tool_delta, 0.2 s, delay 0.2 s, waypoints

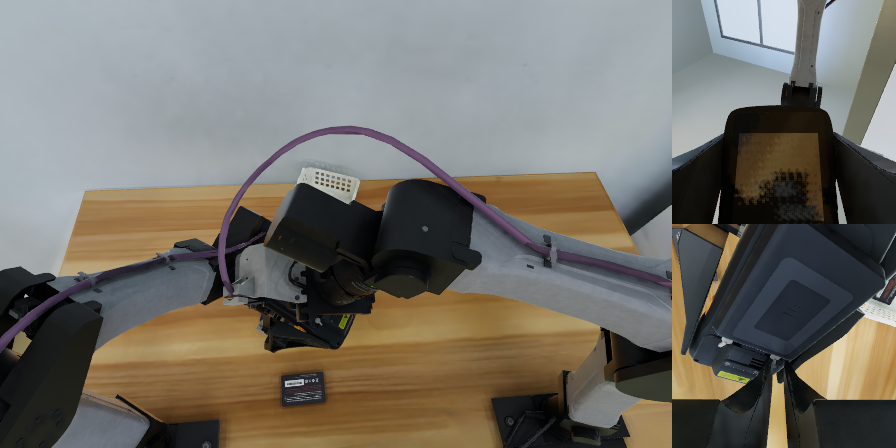R 17 512 204, -37 92 16, -8 -21 98, 8. L 16 546 182, 90 12 -42, 42 2 91, 75. Camera 742, 3 85 53, 100 -4 0

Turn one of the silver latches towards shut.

R498499501499500501499 L499500500500500501459
